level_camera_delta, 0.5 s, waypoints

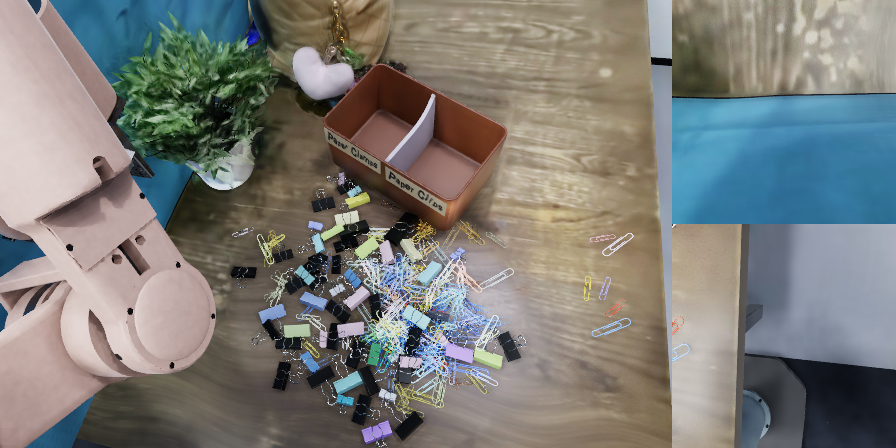R 388 449 168, -8 98 19, 98 11 -16, 82. L -252 380 213, 1 100 0, -22 0 -98, 82. Camera 592, -10 90 43, 99 11 0

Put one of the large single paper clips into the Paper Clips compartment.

R410478544511500501500 L500500500500500500500
